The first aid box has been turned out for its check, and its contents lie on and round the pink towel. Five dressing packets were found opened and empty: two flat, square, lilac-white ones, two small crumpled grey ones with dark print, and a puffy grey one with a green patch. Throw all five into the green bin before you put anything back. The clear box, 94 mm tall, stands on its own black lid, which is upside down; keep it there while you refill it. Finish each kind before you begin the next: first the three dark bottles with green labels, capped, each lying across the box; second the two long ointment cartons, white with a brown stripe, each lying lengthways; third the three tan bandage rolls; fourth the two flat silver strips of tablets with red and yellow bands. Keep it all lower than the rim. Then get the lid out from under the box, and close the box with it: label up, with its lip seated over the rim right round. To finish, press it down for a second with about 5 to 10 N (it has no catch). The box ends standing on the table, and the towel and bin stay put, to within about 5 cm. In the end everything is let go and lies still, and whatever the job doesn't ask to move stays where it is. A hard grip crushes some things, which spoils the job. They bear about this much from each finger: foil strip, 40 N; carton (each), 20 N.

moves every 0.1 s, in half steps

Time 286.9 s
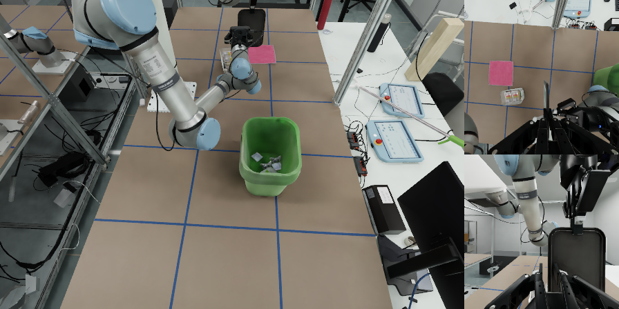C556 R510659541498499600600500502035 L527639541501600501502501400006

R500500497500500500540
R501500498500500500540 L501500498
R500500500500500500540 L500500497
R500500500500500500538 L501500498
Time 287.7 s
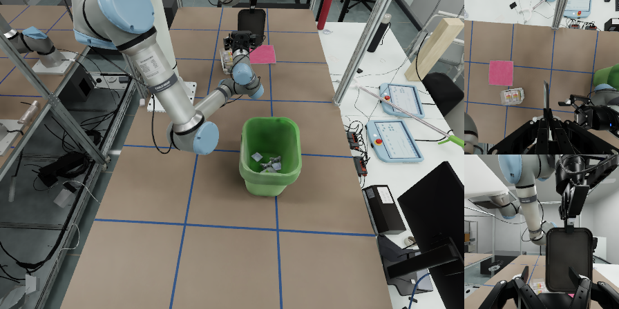C556 R512659529498499600600501502088 L527639541501600501502501400006

R513500209
R505500278
R491498250498500499500
R483496281
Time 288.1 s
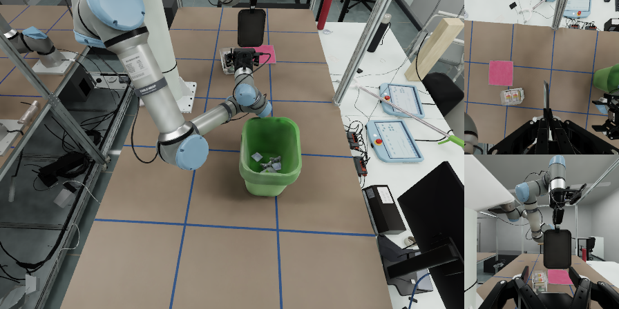C556 R513659499498499600600501502088 L527639541501600501502501400006

R483496334
R486498391
R492498440
R497500470
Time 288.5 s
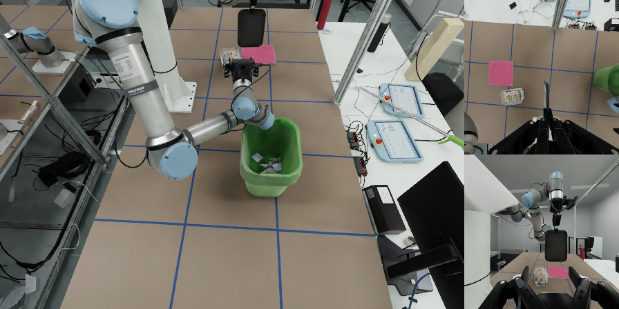C556 R511659483498499600600500502088 L527639541501600501502501400006

R499500487
R499500494
hold
hold
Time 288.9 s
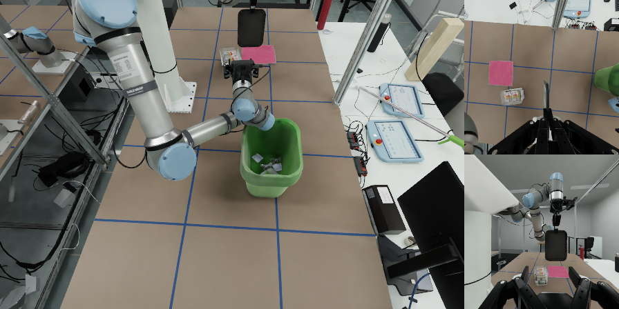C556 R511659481498499600600500502088 L527639541501600501502501400006

hold
L502518504503498502494
L507570518520490507494
L509646539544480515494
L502730568575470523494
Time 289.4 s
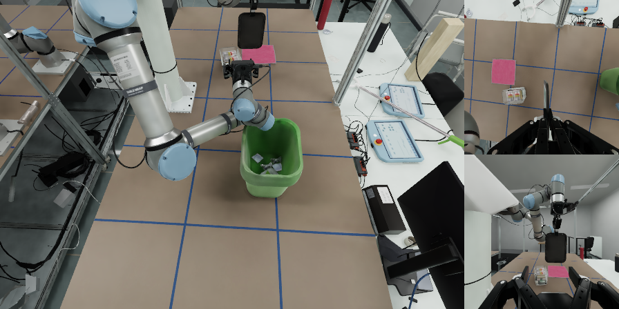C556 R511659481498500600600500502088 L528646543498600508506508401006

L498704563567474520494
L479752596589474524494
L477690578569482518494
L454730613592482520494
